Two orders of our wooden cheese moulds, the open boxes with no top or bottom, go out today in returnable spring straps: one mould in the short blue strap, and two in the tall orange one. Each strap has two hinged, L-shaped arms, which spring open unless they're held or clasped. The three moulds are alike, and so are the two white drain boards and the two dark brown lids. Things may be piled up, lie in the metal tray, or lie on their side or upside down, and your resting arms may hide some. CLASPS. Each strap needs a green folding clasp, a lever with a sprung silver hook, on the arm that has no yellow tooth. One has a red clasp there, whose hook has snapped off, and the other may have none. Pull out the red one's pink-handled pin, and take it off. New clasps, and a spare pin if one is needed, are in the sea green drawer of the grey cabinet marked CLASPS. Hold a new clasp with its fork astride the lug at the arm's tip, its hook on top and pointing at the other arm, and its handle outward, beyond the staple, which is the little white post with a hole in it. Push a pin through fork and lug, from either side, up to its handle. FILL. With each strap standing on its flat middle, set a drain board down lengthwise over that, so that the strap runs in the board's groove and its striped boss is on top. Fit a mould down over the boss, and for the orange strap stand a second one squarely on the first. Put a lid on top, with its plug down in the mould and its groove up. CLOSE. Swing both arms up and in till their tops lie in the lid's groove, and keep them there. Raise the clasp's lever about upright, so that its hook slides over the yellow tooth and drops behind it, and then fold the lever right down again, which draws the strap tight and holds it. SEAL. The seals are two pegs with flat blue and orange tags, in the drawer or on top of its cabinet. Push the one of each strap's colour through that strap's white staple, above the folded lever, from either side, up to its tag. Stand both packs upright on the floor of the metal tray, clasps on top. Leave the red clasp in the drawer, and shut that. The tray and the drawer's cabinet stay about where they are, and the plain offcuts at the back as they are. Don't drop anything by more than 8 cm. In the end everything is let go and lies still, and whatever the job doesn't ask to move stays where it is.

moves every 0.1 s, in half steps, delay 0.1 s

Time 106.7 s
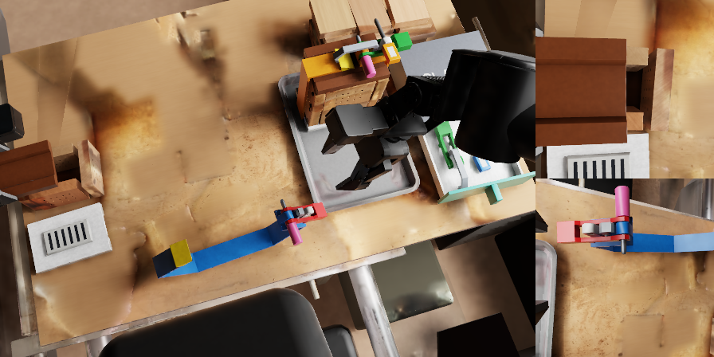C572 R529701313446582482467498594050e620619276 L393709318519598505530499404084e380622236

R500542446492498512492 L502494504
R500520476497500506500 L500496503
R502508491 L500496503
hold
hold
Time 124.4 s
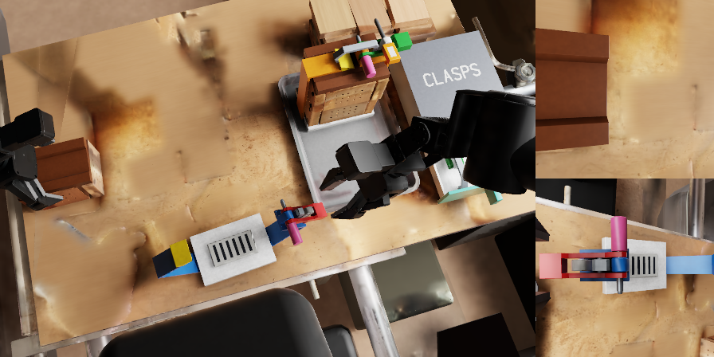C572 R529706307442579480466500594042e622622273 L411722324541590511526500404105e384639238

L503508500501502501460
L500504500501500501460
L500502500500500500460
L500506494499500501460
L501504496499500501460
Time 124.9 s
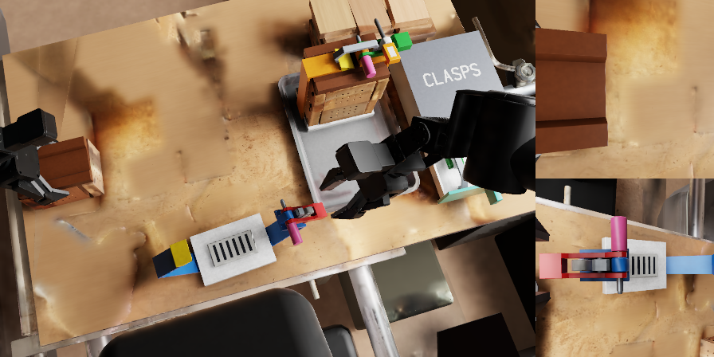C572 R529706307442579480466500594042e622622273 L411722324541590512526501404087e384639238

L501504496499500501460
L501504496
L500504497
L500504497
L500504497
L500504497
L500504497
L500504497
L500504497
L500504497
L500504497
L500504497
L500504497
L500504497
L500488497
L500474497
L508462500
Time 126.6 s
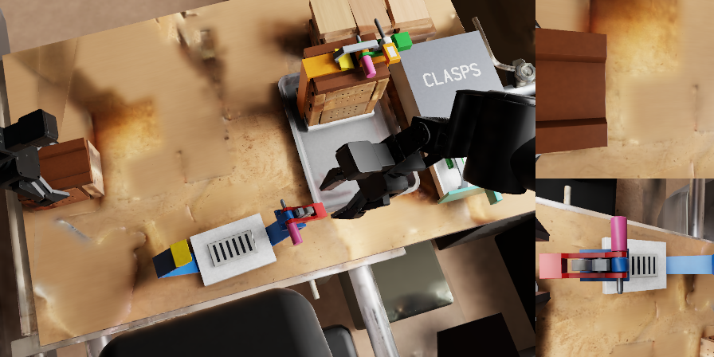C572 R529706307442579480466500594042e622622273 L411721322540591510526499403087e384638238

L516452506
L544462502
L564474498
L596480493503498497490
L613480489
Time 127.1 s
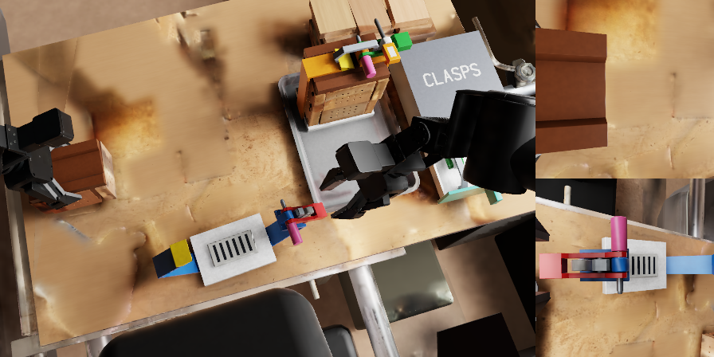C572 R529706307442579480466500594042e622622273 L426716320540591511529499404087e384637238

L630480485504498498490
L632482482
L632482482503500497490
L632482485503498497490
L632482485
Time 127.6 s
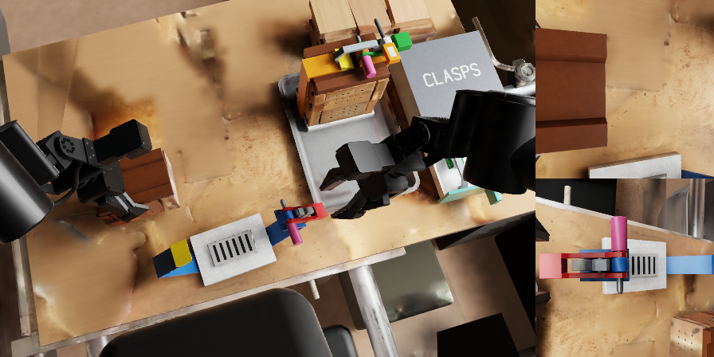C572 R529706307442579480466500594042e622622273 L454715315539591513532499405087e389640244

L635482482501500499490
L625482484501498499490
L618482486
L590484484e545520533
L568486481503500497490e532512521
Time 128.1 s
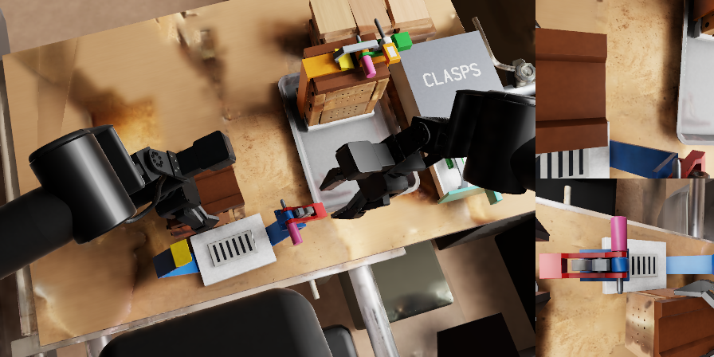C572 R529706307442579480466500594042e622622273 L482714309539591513533499406087e400648253

L540490471
L533490455
L530494443
L528494442
L523494456e497506494
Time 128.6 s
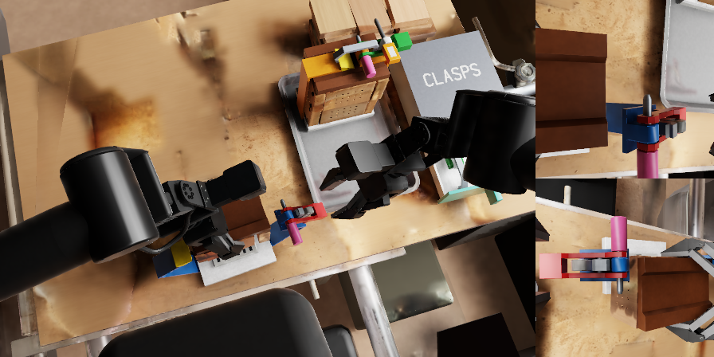C572 R529706307442579480466500594042e622622273 L489714297538591514534500406087e404653253

L518494471e493490502
L504490496
L499490504
L499492507
L500492508
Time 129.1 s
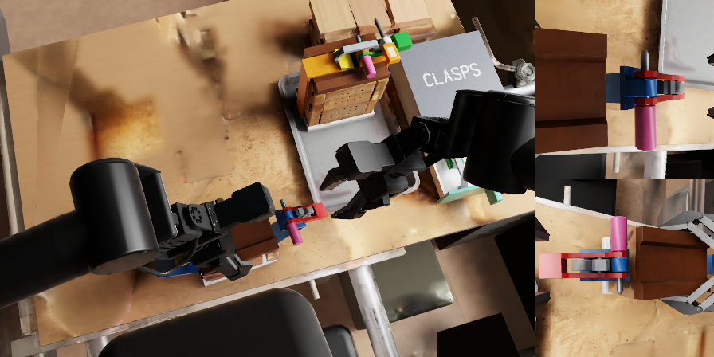C572 R529706307442579480466500594042e622622273 L491714292539591513533499406087e404654252

L502492507
L502492507
L502492507
L500494506
L500496503
hold
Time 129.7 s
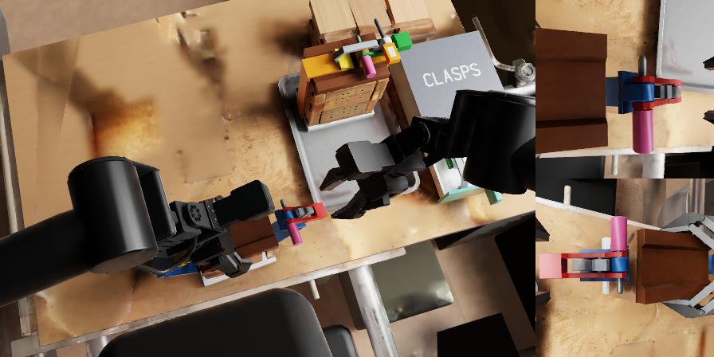C572 R529706307442579480466500594042e622622273 L492713293539591514534500406087e404654252

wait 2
L494508497
L491516495
L488518492
L493512493e487480502
L496512496e489476506
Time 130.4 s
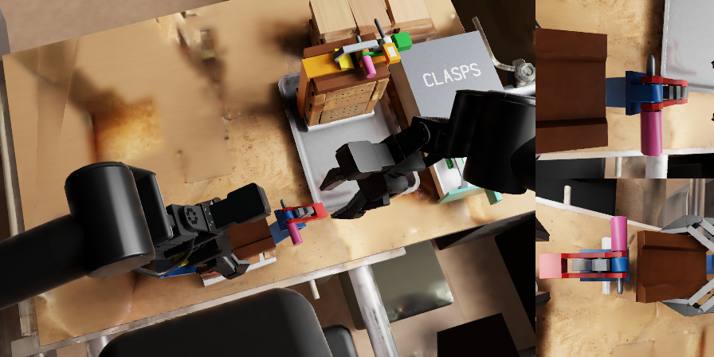C572 R529706307442579480466500594042e622622273 L491715292540590514533500406087e402653251

L490514502
L492516500
L496516499
L497514497
L497510497499498501515e496488504
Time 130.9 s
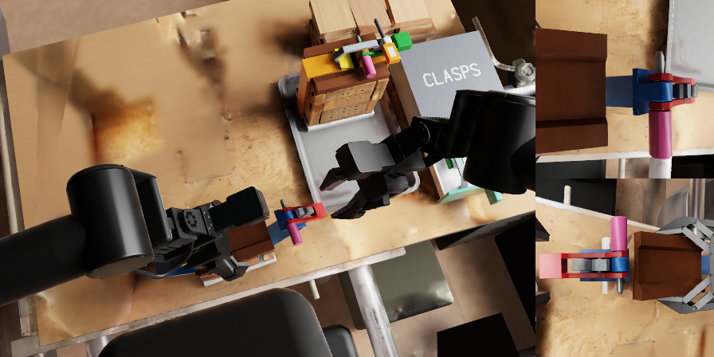C572 R529706307442579480466500594042e622622273 L490718292540591515534501406087e401651252

L497506497499498501515e497488506
L494504503499500501512
L494506500
L496506499
L496504499
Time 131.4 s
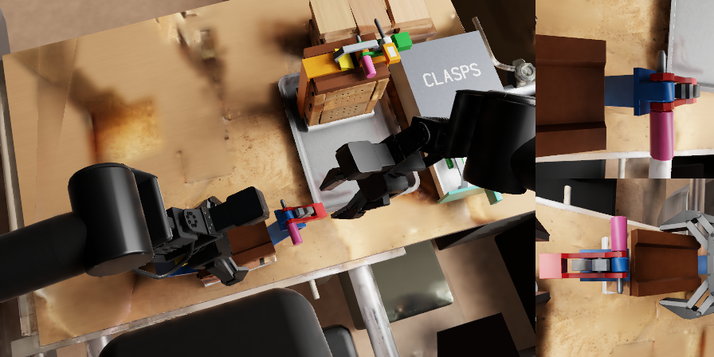C572 R529706307442579480466500594042e622622273 L490718292540591514534500406100e401649253

L496504499
L499504499
hold
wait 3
R497494497502500491500 L493482496
R493490496505500483500 L484466494
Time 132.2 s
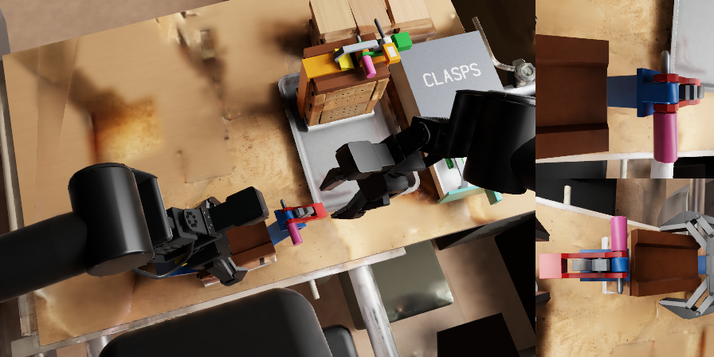C572 R530707306444581480467501594042e621621274 L489718291539591513534499406100e400649252

R483478495510498477500 L482450499500496497500
R480476495513498474500 L483446501498492496500
R480476495512496478500 L492450506492480490491e484476499
R484482497508496483500 L502456510485470487491e489480501
R491490498505498491500 L502460518481460485476
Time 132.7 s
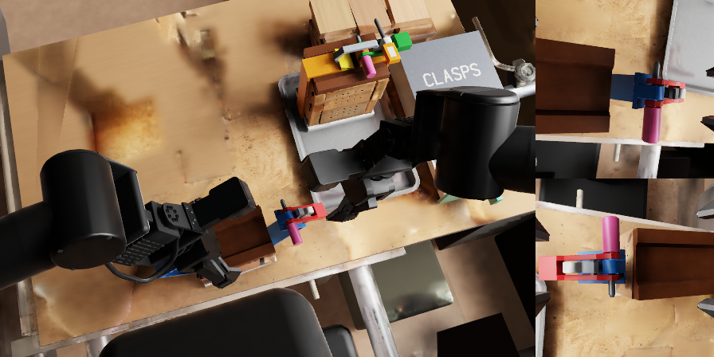C572 R526702305463592487466500594042e618618279 L487705290544589511548487413090e397646251

R494494500 L508458518478456483481
L512466514476456481488
L515470511476456481500
L519478503476456481500
L520484502476456481500e486506479
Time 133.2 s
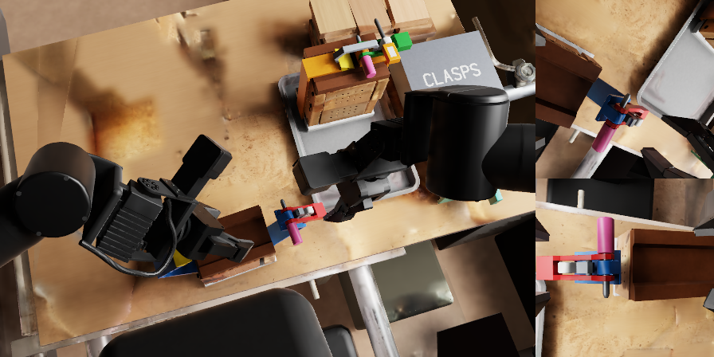C572 R526702305463592487466499594042e616618280 L491697292553584512571463440075e395647248

L525492496475458483500e488512478
L525498493475458483500
L532500489474458481487
L533502487474458481487
L536500487474458481478
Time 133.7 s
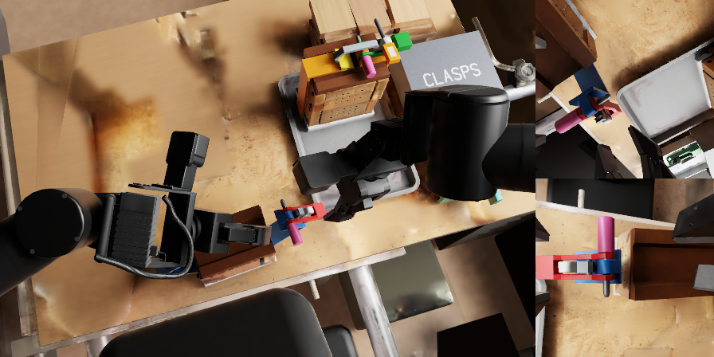C572 R526702305463592487466499594042e616618280 L499696292561577516579442481064e394653241

L535500486474458481484
L533500484476460481479
L532500486476464481486
L526502486482474487487e509526481
L519500491487480491493
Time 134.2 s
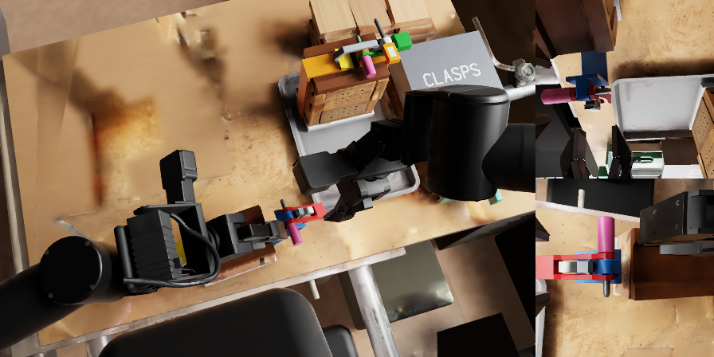C572 R526702305463592487466499594042e616618280 L507696290566571524568430522035e396662234

L510498492494490495500
L504500493
hold
hold
hold
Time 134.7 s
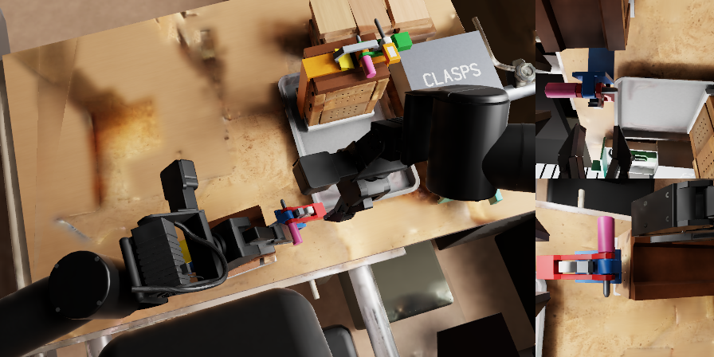C572 R526702305463592487466499594042e616618281 L508696289566571524566429524033e396664233

R494516497
R488530495499502501500
R487534491
R491526492
R491522492
R494520492
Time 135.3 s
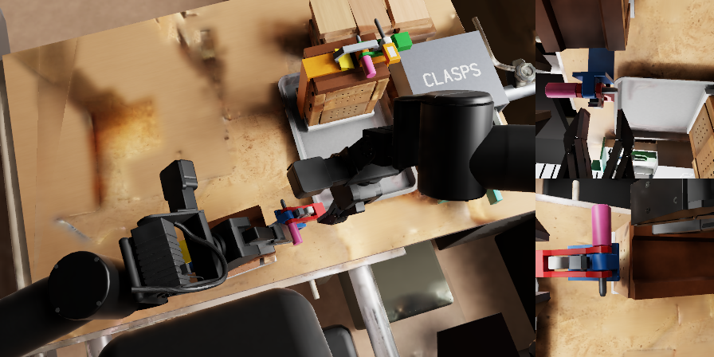C572 R524708305462592488467499594042e614619283 L508696289566571524566429525033e396664233

R494518492
R493516493
R493516493
R494516492
R495514493
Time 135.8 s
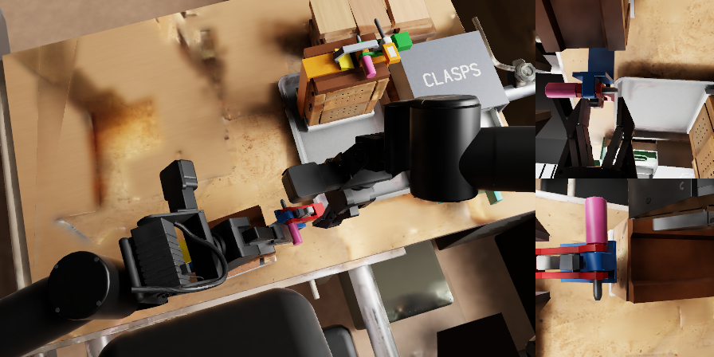C572 R522711305462592488467499594042e612620285 L508696289566571524566429525033e396664233

R497508494499498499460
R498504496499498499460
R501502496499500499470
R500502497499500499475
R500502497497500500475
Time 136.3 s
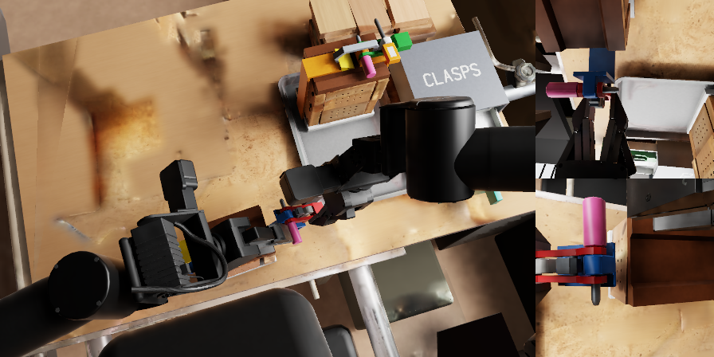C572 R522712304463592487466500594026e612621286 L508696289566571524566429525033e396664233

R500502497499500501475
hold
hold
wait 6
L512514505
L522524509501502501500
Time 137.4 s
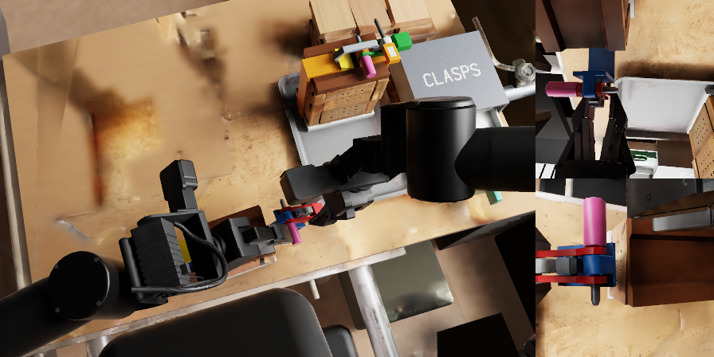C572 R522712304462592487467500594026e612621286 L508696290566571525566429524033e397664233

L524530506
L519520503
L516518501
L514514502
L513514501
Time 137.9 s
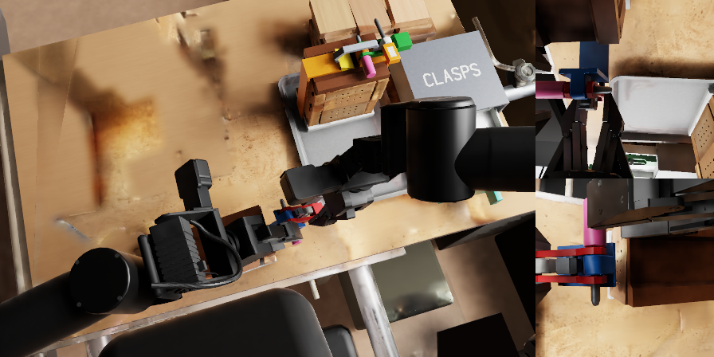C572 R522712304462592487467500594026e612621286 L513701291566571525567430523033e401667236

L511512502
L511512502
L511512502
L510512501
L506508500500500500467
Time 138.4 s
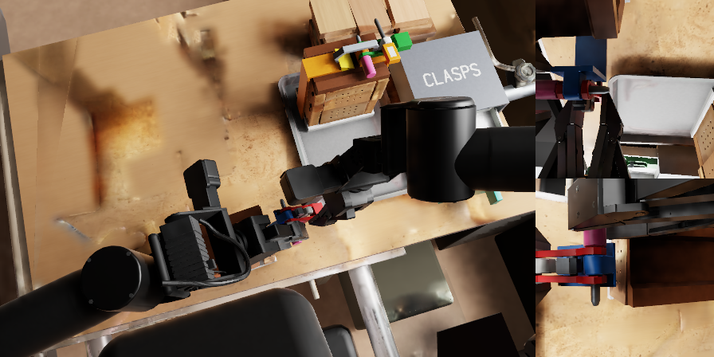C572 R522712304462592487467500594026e612621286 L515704292566571525567429523027e403668236

L503504500500500500467
L503502500500500500479
L503500500500502500485
L501500499500502500485
L501500499500500500485
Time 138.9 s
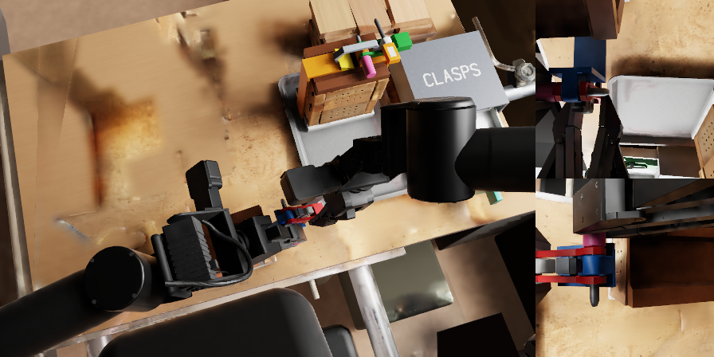C572 R522712304462592487467500594026e612621286 L515704292566571525567430523016e403668237

hold
hold
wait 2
L508500483
L512500465
L518500454
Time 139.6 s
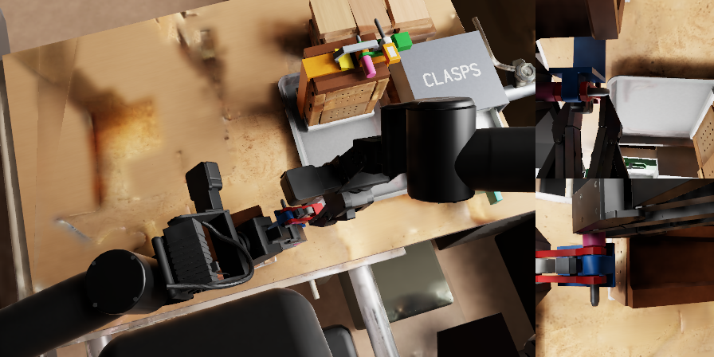C572 R522712303462592486466500594026e612621286 L516704290565571526567430523016e403669236

R499498504 L516500455
R499498504 L513500468
R499498504 L508500480
R499498504 L506500484
R499498504 L505500483
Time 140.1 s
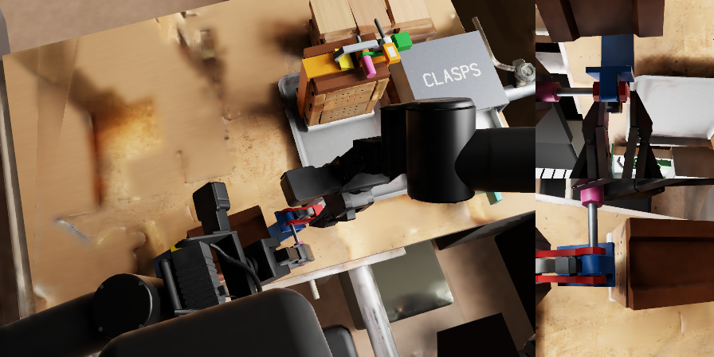C572 R522713303463592486467500594026e612621286 L518704283566571525567430523016e404671233

L506500481
L506500481
L505502486
L504502487
L501502490
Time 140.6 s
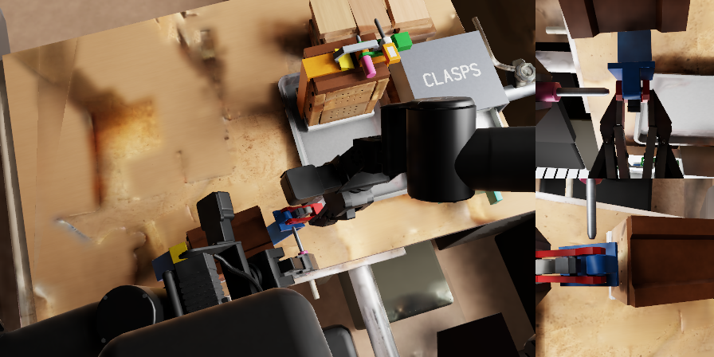C572 R522712304462592487467500594026e612621286 L520704280566571525567429523016e404672232

L498500496
hold
hold
hold
hold
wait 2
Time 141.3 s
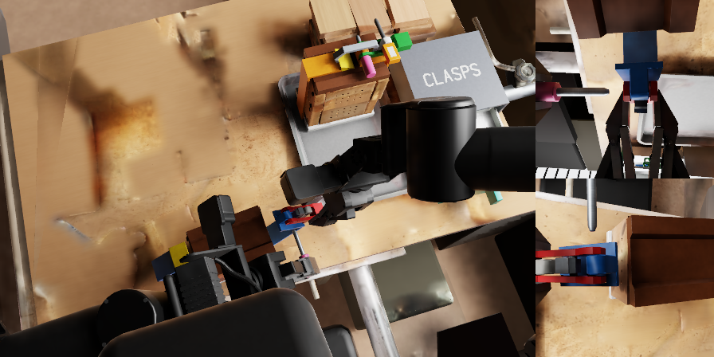C572 R522712304462592487467500594026e612620285 L520704279566571525567429523016e404672231

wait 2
R507490501
R514480505
R522470509
R525466512
R530474514504494498490
R535484518506488497490
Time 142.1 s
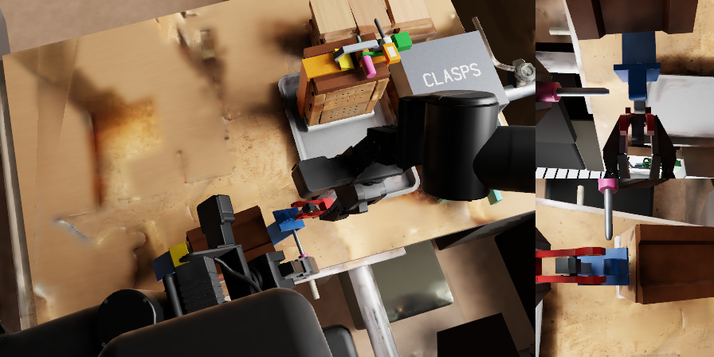C572 R527706306464592487464499593026e616619280 L520704279566571525567429523016e404672231

R551496524508476497490
R565502535511468497490
R584506538511464494490
R593506544514458491490
R599506549517456491490
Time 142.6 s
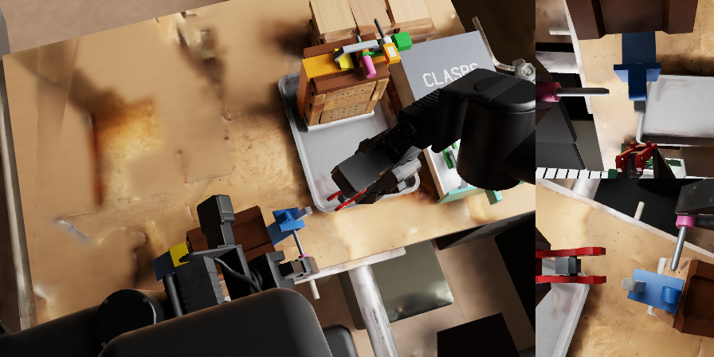C572 R544706314473595486435493576026e621619274 L520704279566571525567429523016e404672231

R597504551515454492490
R599504549515454492490
R597504551517454491490
R599504549517456491490
R594502551515454492490e491506513
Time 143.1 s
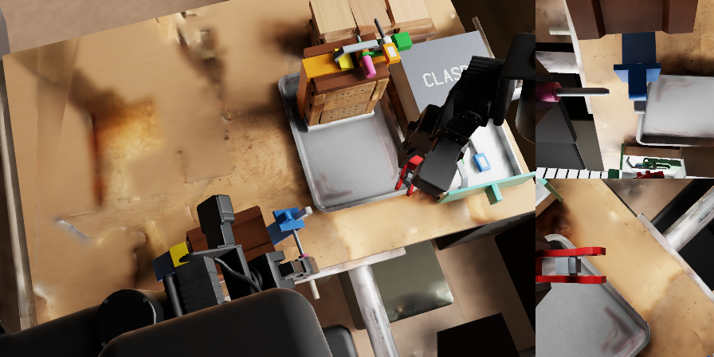C572 R569707325486599491408491538026e622619273 L520704279566571525567429523016e404672231

R594502551515454492490e488508519
R593506547515454492490
R594506545515454492490
R592502548515454492490
R584498547514456494490
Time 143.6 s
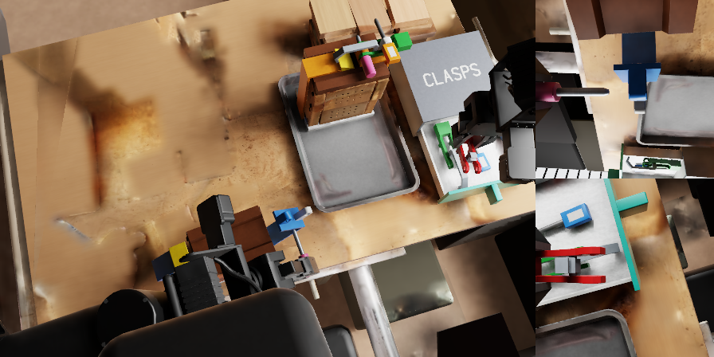C572 R596709339496600503401496489026e619619277 L520704279566571525567429523016e404672231

R576496545514460494490
R557496533511470494490
R538498518506478497490
R519500506503490500490
R506500500
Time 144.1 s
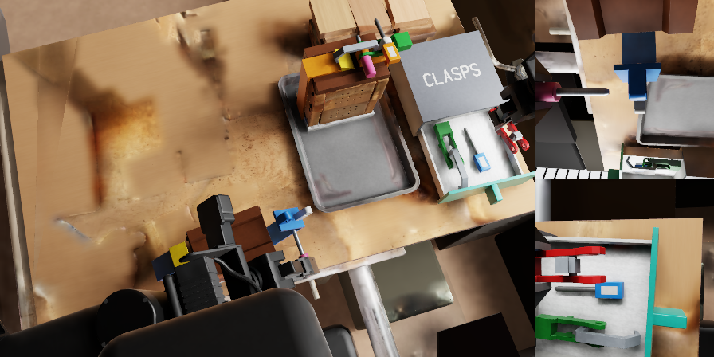C572 R607708345498600509405501468026e618618278 L520704279566571525567429523016e404672231

hold
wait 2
R500522500501500499490
R500546503503500497490
R499556501
R497550503500500497490
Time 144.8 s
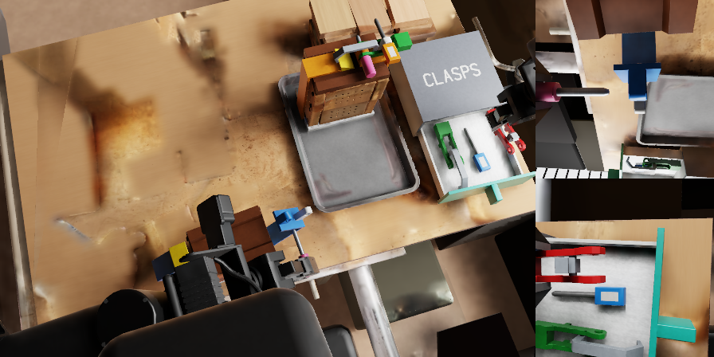C572 R607715346499599511405503468026e618619279 L520704279566571525567429523016e404672231

R499532501
R500526503
R498524509
R498522509
R499516504
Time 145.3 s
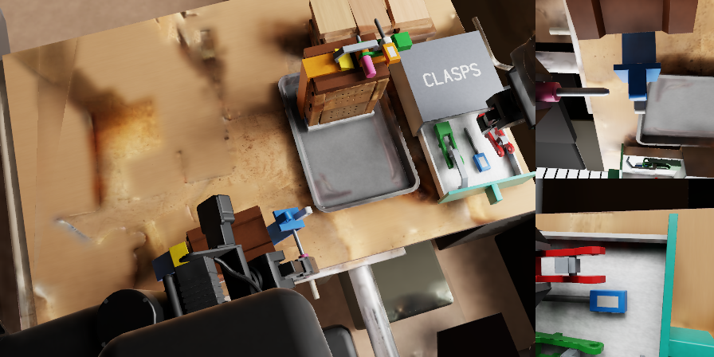C572 R606721348500599512405504469026e615621282 L520704279566571525567429523016e404672231

R500514503
R500516503
R500516503
R499516504
R499512501
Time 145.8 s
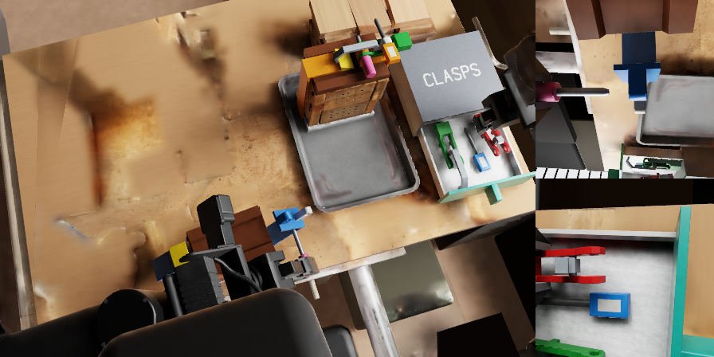C572 R606724350500599512405504469026e614623283 L520704279566571525567429523016e404672231

R500508500500498500514
R501504499500500500507
R500502497500500500505
hold
hold
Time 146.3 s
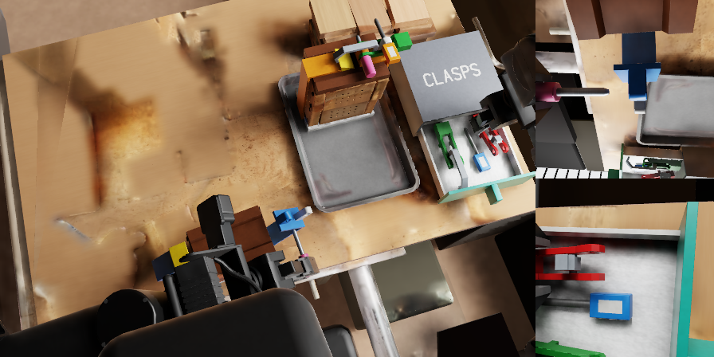C572 R606725350500599512405504468032e614623283 L520704279566571525567429523016e404672231

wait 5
R500484497
R500466497
R499446499
R496438499
R491446498499502501500
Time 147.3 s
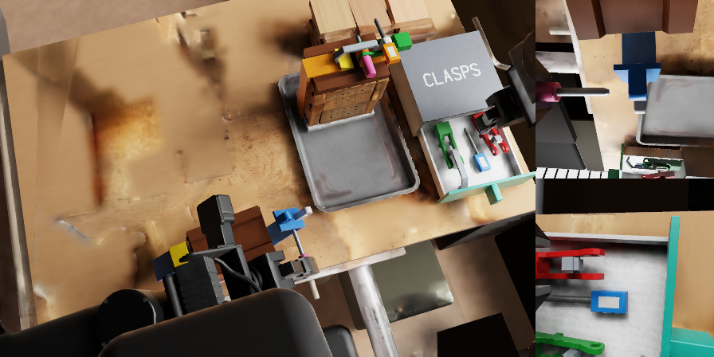C572 R606716348500599511405504468032e615620282 L520704279566571525567429523016e404672231

R489456498496504502500
R469474496494506500504
R447486495493506502500
R429492492490506502509
R423494490489508501507
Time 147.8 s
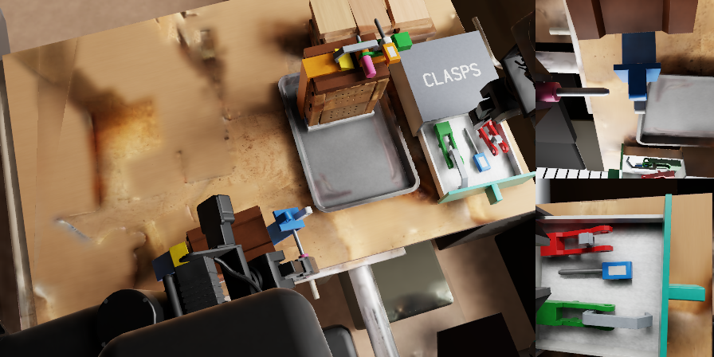C572 R597711346500600505404501474037e614619284 L520704279566571525567429523016e404672231

R437504492492504500505
R460512493494502500500
R481522494
R493526499
R499518499
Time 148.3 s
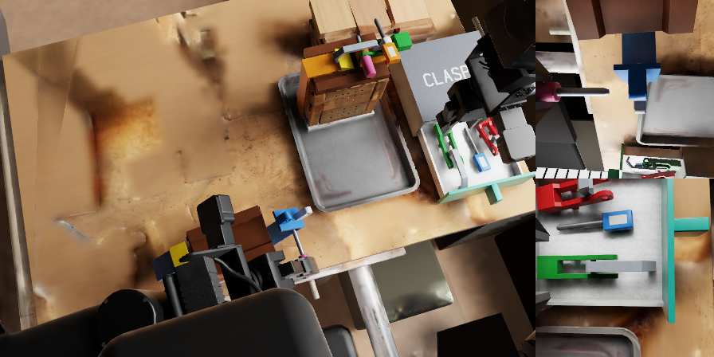C572 R587714344499600501403500476042e610620288 L520704279566571525567429523016e404672231

R499506499
hold
hold
R499522501
R497538503499502499500
R500540497
